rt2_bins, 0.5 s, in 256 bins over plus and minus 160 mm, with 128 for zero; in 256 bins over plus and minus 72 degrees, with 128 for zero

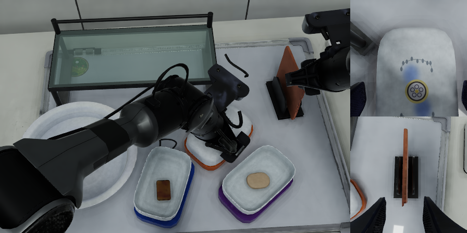R 413 -242 163, 50 6 -86, 12 -99 0, 35. L 380 -83 56, 30 -32 -90, -74 -67 -1, 94. Camera 2 7 729, 52 -2 -85, -5 -100 -1

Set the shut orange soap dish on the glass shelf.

0 128 128 128 128 128 128 162 128 127 119 128 128 127 17
